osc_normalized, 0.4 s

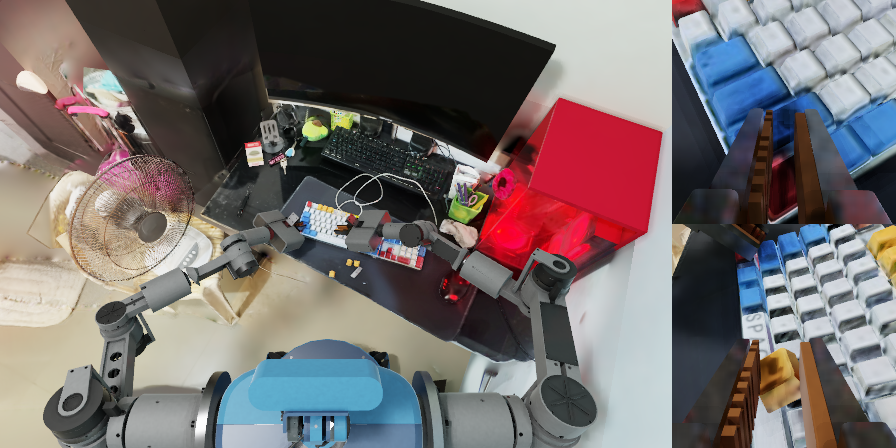R 528 -42 75, 30 77 -56, 87 -47 -18, 12. L 557 80 46, 50 -55 -66, -74 -67 0, 7. Camera 11 -19 1143, 45 -1 -89, 0 -100 1

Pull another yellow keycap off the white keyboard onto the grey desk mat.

[-0.424, -0.048, -0.147, -0.064, -0.036, 0.249, 1.00, 0.000, 0.000, 0.000, 0.000, 0.000, 0.000, 0.84]
